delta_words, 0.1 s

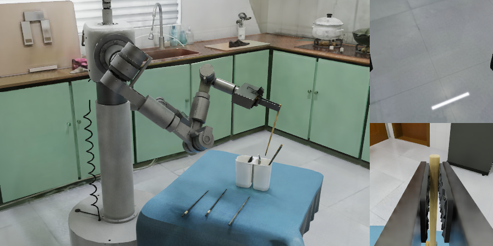R 377 541 1669, 89 28 -37, -39 1 -92, 6. L 77 948 2474, 71 66 24, 29 4 -96, 94. Base. Camera 930, 0 34 94, 100 0 0

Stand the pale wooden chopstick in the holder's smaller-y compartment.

R left 1 down 10 near 1 tipaway 0 close 6 L right 0 tipaway 0
